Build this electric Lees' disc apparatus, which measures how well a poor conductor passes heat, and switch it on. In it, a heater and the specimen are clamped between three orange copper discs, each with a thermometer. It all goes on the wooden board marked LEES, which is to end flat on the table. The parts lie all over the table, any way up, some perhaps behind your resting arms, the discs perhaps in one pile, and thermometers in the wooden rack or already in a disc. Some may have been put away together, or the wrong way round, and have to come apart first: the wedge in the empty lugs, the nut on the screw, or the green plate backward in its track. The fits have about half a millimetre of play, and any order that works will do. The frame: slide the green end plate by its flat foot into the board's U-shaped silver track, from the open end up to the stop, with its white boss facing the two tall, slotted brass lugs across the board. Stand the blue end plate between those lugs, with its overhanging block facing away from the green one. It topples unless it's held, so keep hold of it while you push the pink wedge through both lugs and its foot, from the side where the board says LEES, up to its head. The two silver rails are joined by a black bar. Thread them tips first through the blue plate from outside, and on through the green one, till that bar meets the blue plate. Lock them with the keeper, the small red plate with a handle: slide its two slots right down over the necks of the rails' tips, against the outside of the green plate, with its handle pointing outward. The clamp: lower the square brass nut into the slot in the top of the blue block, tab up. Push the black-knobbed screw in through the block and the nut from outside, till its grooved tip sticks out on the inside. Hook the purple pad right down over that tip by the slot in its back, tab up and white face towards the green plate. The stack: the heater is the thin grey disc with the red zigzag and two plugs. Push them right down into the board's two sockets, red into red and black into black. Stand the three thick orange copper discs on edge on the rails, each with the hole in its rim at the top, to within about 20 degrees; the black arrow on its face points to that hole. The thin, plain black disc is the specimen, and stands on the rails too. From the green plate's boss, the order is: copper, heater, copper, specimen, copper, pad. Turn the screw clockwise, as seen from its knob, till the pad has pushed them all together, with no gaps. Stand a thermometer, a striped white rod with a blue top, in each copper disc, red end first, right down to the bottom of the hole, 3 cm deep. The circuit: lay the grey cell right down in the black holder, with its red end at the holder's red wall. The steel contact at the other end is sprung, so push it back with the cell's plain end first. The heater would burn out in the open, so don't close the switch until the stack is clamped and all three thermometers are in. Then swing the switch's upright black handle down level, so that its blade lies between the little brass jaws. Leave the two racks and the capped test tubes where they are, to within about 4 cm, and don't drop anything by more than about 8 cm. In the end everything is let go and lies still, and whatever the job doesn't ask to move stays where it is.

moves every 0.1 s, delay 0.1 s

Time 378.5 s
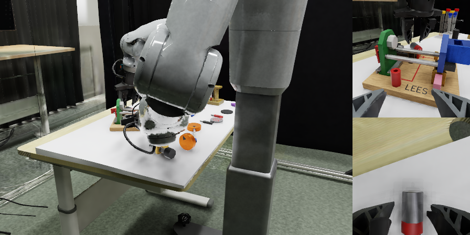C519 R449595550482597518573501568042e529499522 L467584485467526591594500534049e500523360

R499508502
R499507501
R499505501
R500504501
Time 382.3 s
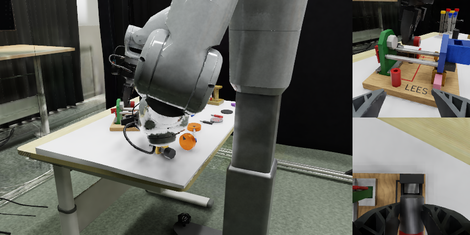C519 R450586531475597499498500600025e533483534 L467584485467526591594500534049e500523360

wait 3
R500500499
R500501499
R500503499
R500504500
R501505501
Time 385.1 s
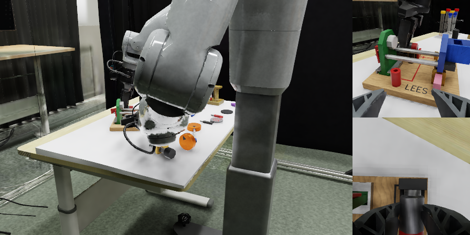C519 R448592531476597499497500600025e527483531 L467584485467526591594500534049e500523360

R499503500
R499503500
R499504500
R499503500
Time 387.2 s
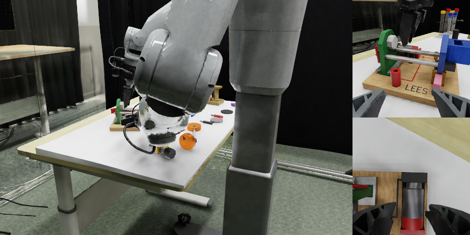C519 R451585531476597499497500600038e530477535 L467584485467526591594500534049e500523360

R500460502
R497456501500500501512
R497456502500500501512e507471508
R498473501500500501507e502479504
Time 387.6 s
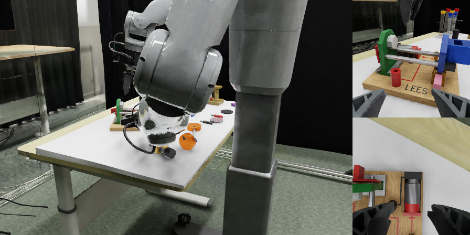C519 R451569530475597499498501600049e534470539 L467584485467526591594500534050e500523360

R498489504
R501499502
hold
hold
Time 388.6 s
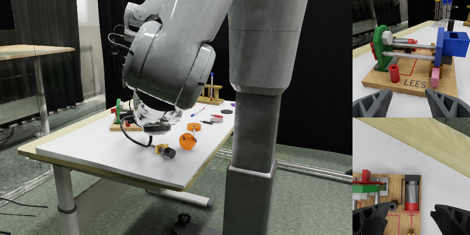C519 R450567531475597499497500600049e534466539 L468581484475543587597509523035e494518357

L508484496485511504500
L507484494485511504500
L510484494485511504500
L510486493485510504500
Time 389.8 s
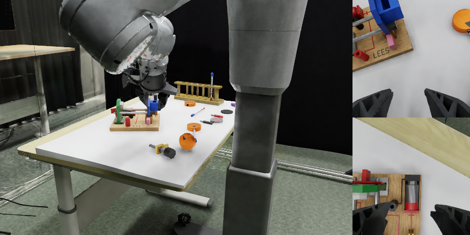C519 R450567531475597499497500600049e534466539 L484572471497589546592520468035e469499367

L513498489484511504500e444433551
L507501484482512508500e451427559
L502504482481512509500e468435560
L503505485483512507500
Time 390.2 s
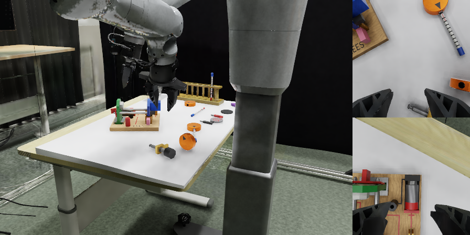C519 R450567531475597499497500600049e534466539 L490572466497597524585515450035e457481387

L502506488484511506500
L505508487483511505500e502460558
L502509489483511506500e509464559
L500510490484510506500
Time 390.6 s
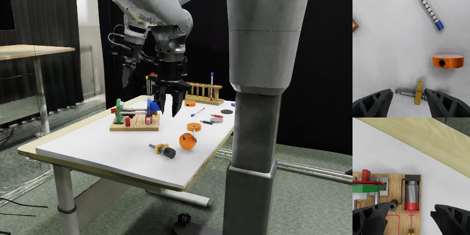C519 R450567531475597499497500600049e534466539 L493575462494600504576507436035e457469405

L499513492488507505500
L499514494492504503500e514489531
L499513494495503502500e513489526
L497509496497502502500
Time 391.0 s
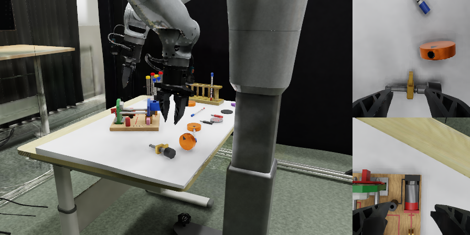C519 R450567531475597499497500600049e534466539 L494580460490599492571502429035e461463419

L497508496
L498508498e508492513
L500508498e510489516
L495507499
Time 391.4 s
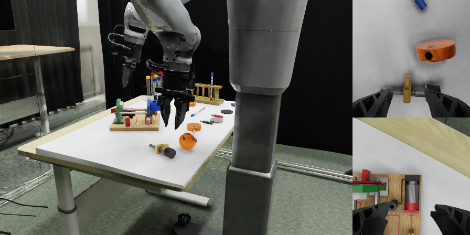C519 R450567531475597499497500600049e534466539 L494583458489599491570501429035e465461425

L495507498
L498505499e509492512
L499503500e509490512
L495500500
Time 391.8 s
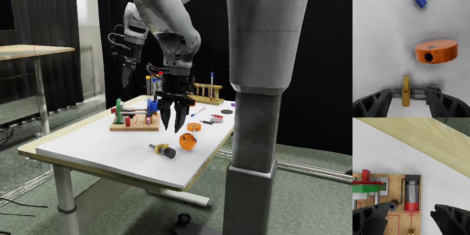C519 R450567531475597499497500600049e534466539 L494585458489599491570501429034e467459428

L496500500
hold
hold
L497510498499500500488
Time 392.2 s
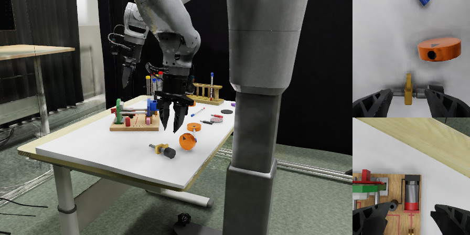C519 R451567531475597499497500600049e534466539 L494585458489599491570501429034e468459429

L496520497497501500488
L497523496497500500493
L497522497
L497518497
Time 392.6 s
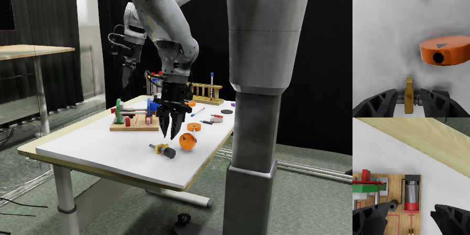C519 R450567531475597499497500600049e534466539 L492593457489599488570500429023e469463431

L499515497e505509505
L499511498e504506504
L499509498
L499507499
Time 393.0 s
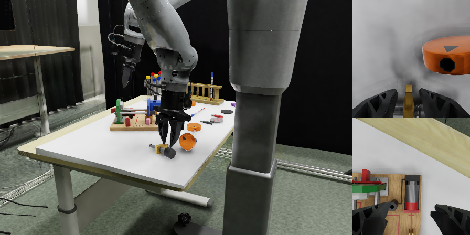C519 R450567531475597499497500600049e534466539 L492598456489599488570499429023e470466432

L500506499
L499504499
L499502499
L500501500500501500477
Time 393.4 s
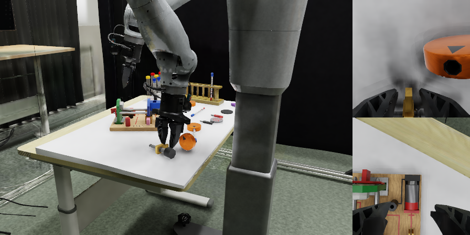C519 R450567531475597499497500600049e534466539 L492599456489599488570499429023e470467432

L500500500500501500476
L500500500500500500489
L500500500500500500494
L500500500500500500494
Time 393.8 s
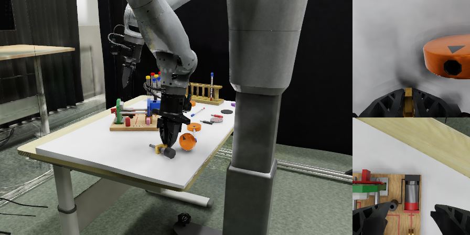C519 R451567531475597499497500600049e534466539 L492599456489599488570499428007e470467432

L500500500500500500494
L500496500
L500492500
L500485500
L499481500
L499475501
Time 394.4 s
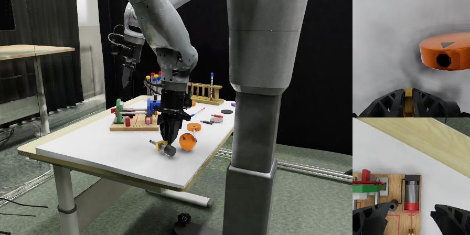C519 R451567531475597499497500600049e534466539 L492593456489599488569499428007e470462431

L499470501
L499480501
L499492501
hold
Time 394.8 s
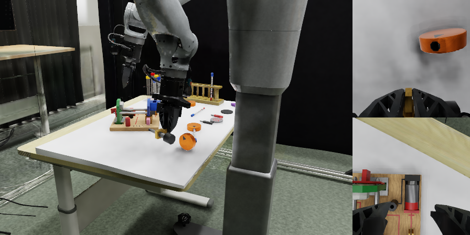C519 R451567531475597499497500600049e534466539 L492587456488599488569500428007e468456429

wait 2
L499491502504496495494
L499482506509492490494
L495477509512491489494
L496476511513491489494
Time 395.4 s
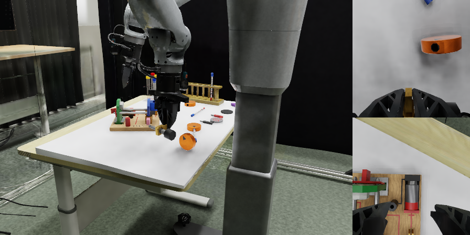C519 R451567531475597499497500600049e534466539 L491580459502600501576499435007e462452419

L496477512513491490494
L496478513514491490494
L496479514514491490494
L495480514514491490494
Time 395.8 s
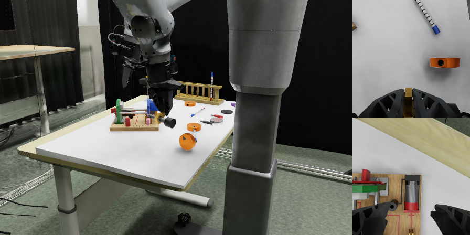C519 R451567531475597499497500600049e534466539 L490571464515596521584499446007e457448405

L496481516515491491494
L496482516515490491494
L497484517515490492494
L497485517515491493494
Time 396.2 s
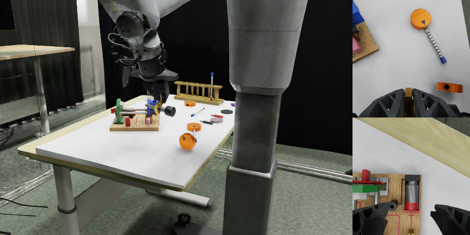C519 R451567531475597499497500600049e534466539 L488565471521589541590499456007e454449393

L498486517515491493494
L497487518516491493494
L497489517516491493494
L498490517516490494494
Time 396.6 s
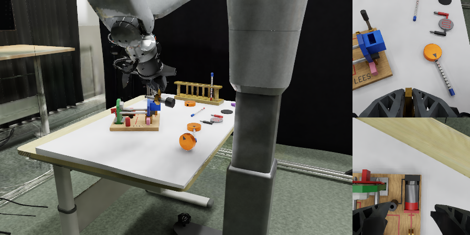C519 R451567531475597499497500600049e534466539 L487559478523574563595498467007e453455384

L498491517516490495494
L499492516516491495494e501528484
L498494515517491495494e502530486
L497495515517490495494
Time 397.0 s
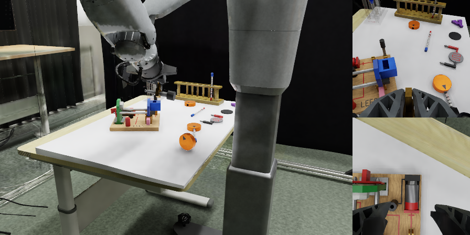C519 R451567531475597499497500600049e534466539 L485555485517555582598499480007e453464378

L498497514516490496494
L499498513515491497494
L500500507509494498494
L501501506508495499494
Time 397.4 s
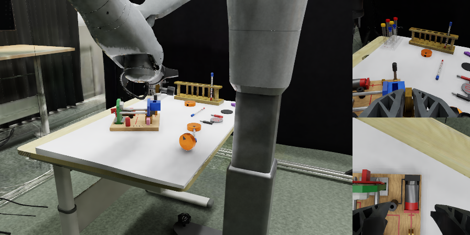C519 R451567531475597499497500600049e534466539 L485554490509538592600497492007e455474377

L499498509511495500494
L501501508511495499494
L500502504506496499494
L501502505507496499494
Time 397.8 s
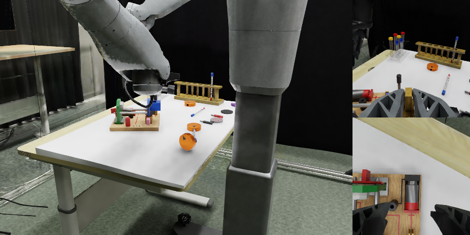C519 R451567531475597499497500600049e534466539 L484554492503526597600497498007e457482378

L500499507511494500494
L501502506511494500494
L502503503506497499494
L501502502
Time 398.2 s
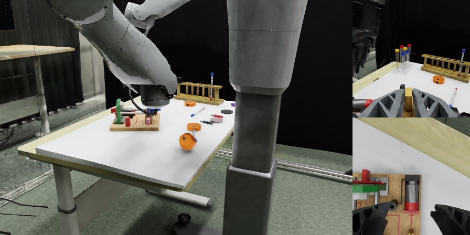C519 R451567531475597499497500600049e534466539 L484554494496514599600497504007e459488380

hold
hold
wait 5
R509491506500500506505
R517482512499500512505
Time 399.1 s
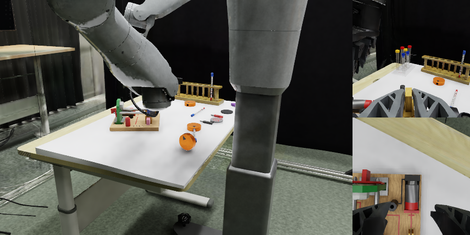C519 R451566531472596499497500600051e538466541 L484553495496513599600497504007e459489380

R520484511499500511500
R516490504499500508500
R513492500499500507500
R513492502500500506500
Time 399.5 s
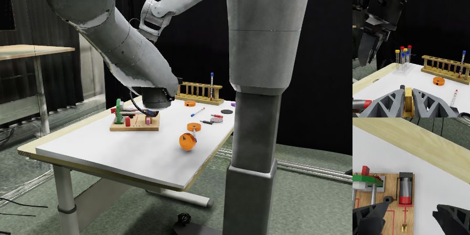C519 R458561535459591499498501600054e552463546 L484553495496513599600497504007e459489380

R513493502500500506500
R512493501499500507500
R514495500499500506500
R515495498499499506500
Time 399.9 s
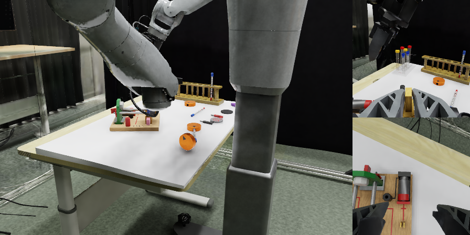C519 R463558536451587499498500600054e562463547 L484553495496513599600497504007e459489380

R515495497500499506500
R515496497500500506500
R515496497499500506500
R516497497499500506500
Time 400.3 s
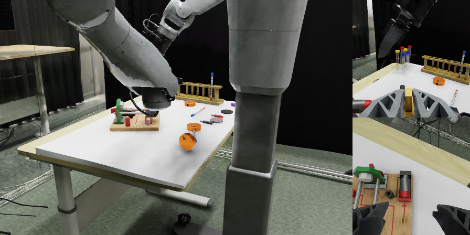C519 R468556536443582498497500600054e571463548 L484553495496513599600497504007e459489380

R512498498499500504500
R511499496499500504500
R512498495500500505500
R516500494499500505500
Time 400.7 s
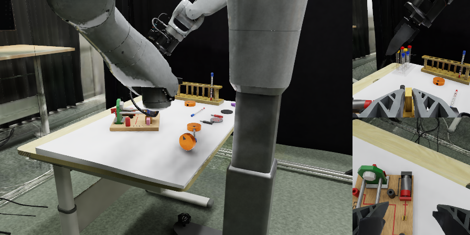C519 R472554535437578498497500600054e579463547 L484553495496513599600497504007e459489380

R516499494499499505500
R516499494499499505500
R516499494499500505500
R514500494499500505500
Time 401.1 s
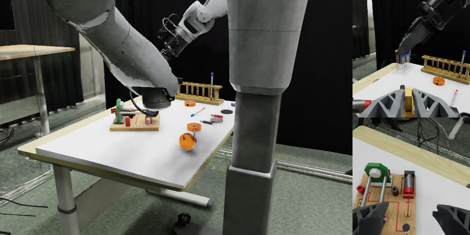C519 R478553534431572498497500600054e587463545 L484553495496513599600497504007e459489380

R514500493499500505500
R514501492499500505500
R515501492499500505500
R516501492499500505500
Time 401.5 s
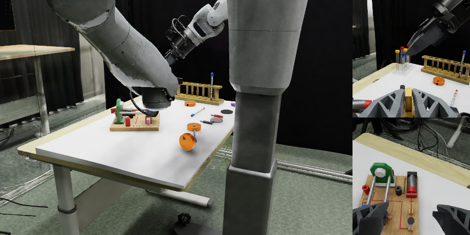C519 R483553531425566497497500600054e595463542 L484553495496513599600497504007e459489380

R516501492499500505500
R516501491499499505500
R515501491499499504500
R514502491499500504500
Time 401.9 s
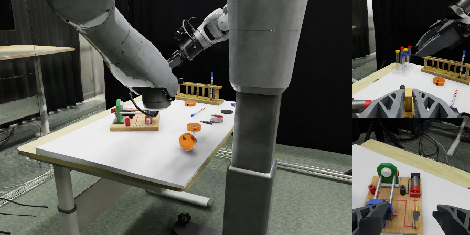C519 R488552529420560497496501600054e600462540 L484553495496513599600497504007e459489380

R513502491499500505500
R514502491500500505500
R515502491500500505500
R515502490499500505500
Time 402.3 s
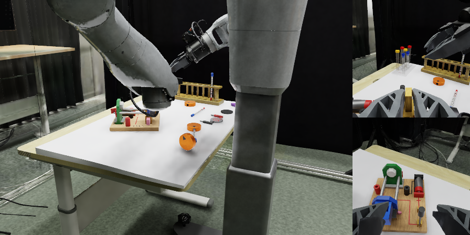C519 R493552526416553497496500600054e603462539 L484553495496513599600497504007e459489380

R515503490499500505500
R513503491499500505500
R513503490499500505500
R513504490499500505500
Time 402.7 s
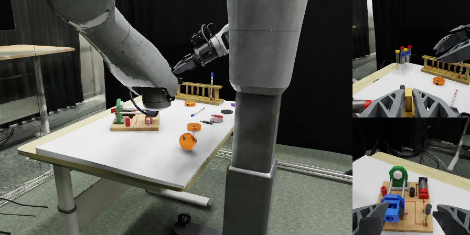C519 R498552523411546496496500600054e604461538 L484553495496513599600497504007e459489380

R513505490499500505500
R513505489500500505500
R513505489500499505500
R513505488499499505500
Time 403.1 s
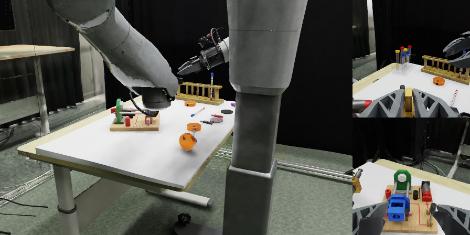C519 R502553519407538496496500600054e603462539 L484553495496513599600497504007e459489380

R510505492499500503500
R509505490499500503500
R508503489500499506500
R510506486499499506500
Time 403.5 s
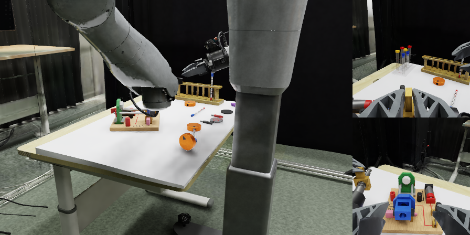C519 R505553516405530496496500600054e598464541 L484553495496513599600497504007e459489380

R511507486499499506500
R511507485499499506500
R509507487499499504500
R507507486499499504500
